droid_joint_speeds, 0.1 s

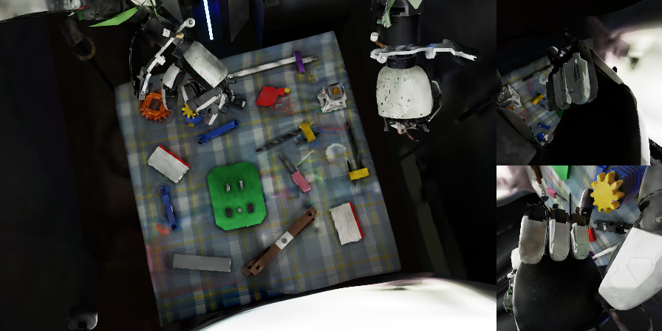R joints -45 -68 24 -123 -50 -1, 326 -91 52, 21 -14 -97, -57 -82 -1, 62, tips 37 119 73, 39 31 81, 22 77 8, 37 76 -6, 51 75 -20. L joints 13 -35 45 48 35 41, 426 318 133, -8 2 -100, 98 -19 -8, 61, tips 44 -113 70, 41 -25 73, 27 -70 9, 41 -69 -5, 55 -66 -17. Camera 666 -52 1104, -19 5 -98, 23 97 0

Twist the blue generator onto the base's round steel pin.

[-0.07, -0.07, 0.07, -0.11, -0.03, 0.07, 0.36, 0.000, 0.000, 0.000, 0.000, 0.000, 0.000, 0.000, 0.000, 0.000, 0.000, 0.000, 0.000, 0.000, 0.000, 0.000, 0.00, 0.00, 0.00, 0.00, 0.00, 0.00, 0.38, 0.000, 0.000, 0.000, 0.000, 0.000, 0.000, 0.000, 0.000, 0.000, 0.000, 0.000, 0.000, 0.000, 0.000, 0.000]
